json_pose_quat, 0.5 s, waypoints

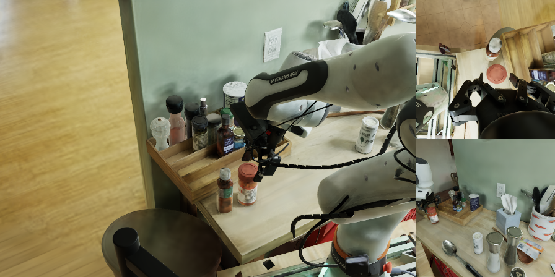R 273 166 116, -1 33 -94, 100 6 1, 76. Camera -539 495 984, 73 -19 -66, -26 -97 -1
{"arm": {"position": [0.273, 0.166, 0.116], "rotation": [0.119, -0.674, -0.720, -0.118], "gripper": 0.076}}

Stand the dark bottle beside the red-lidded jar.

{"arm": {"position": [0.334, 0.173, 0.179], "rotation": [0.083, -0.688, -0.716, -0.081], "gripper": 0.045}}
